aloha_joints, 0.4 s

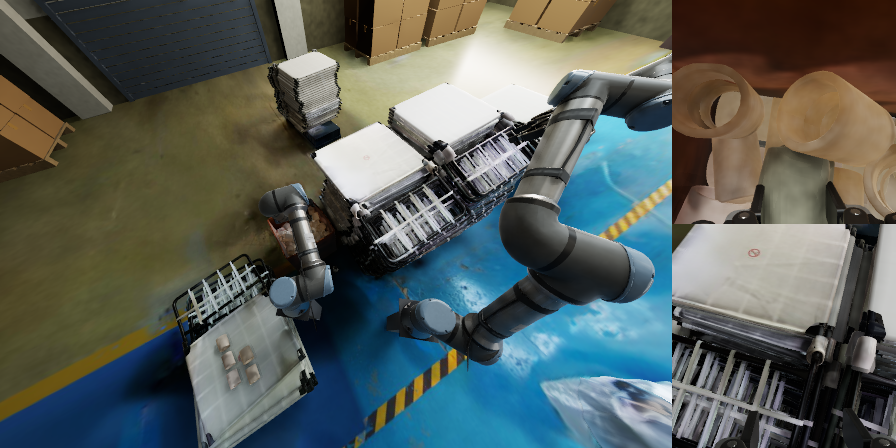R joints -113 -114 -43 -107 127 -80, 614 -519 1118, 31 52 -80, 85 -52 0, 60. L joints -63 -166 -79 -24 82 -294, 691 454 264, 9 -10 -99, -64 -77 2, 43. Camera -105 3 1592, 49 14 -86, 15 -99 -7
[-1.098, -2.890, -1.372, -0.418, 1.440, -5.123, 0.49, -1.974, -1.993, -0.743, -1.872, 2.212, -1.392, 0.69]

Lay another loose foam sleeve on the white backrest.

[-1.095, -2.846, -1.404, -0.433, 1.432, -5.119, 0.32, -1.974, -1.993, -0.743, -1.872, 2.212, -1.392, 0.68]
